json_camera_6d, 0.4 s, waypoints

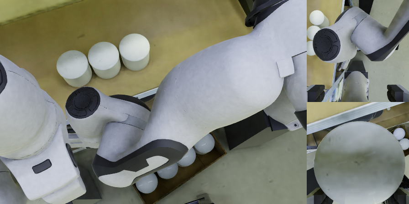R -138 116 855, -1 41 91, 100 -6 3, 75. L -158 65 507, -2 28 96, 47 85 -24, 78. Camera 1409, 0 -30 -95
{"right": {"position": [-0.138, 0.116, 0.855], "rotation": [-0.065, -0.910, 0.409, 0.998, -0.057, 0.033], "gripper": 0.075}, "left": {"position": [-0.158, 0.065, 0.507], "rotation": [0.884, -0.443, 0.146, 0.466, 0.852, -0.239], "gripper": 0.078}}

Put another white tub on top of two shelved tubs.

{"right": {"position": [-0.160, -0.048, 0.772], "rotation": [0.309, -0.835, 0.455, 0.944, 0.326, -0.043], "gripper": 0.060}, "left": {"position": [-0.158, 0.065, 0.507], "rotation": [0.884, -0.443, 0.147, 0.466, 0.852, -0.239], "gripper": 0.078}}
